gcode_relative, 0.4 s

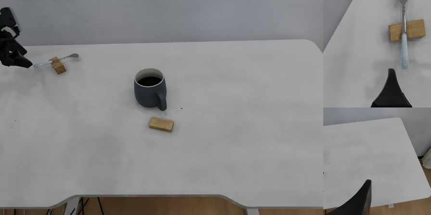R 97 -330 368, 76 -10 -65, -16 -99 -3, 100. L 539 424 84, 37 -26 -89, -83 -52 -19, 52. Camera 6 -1 469, 63 1 -77, -2 -100 -3

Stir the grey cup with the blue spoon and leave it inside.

T2 G91 G1 X10.1 Y-7.1 Z-22.5 A0.0 B0.0 C0.0 S50.5
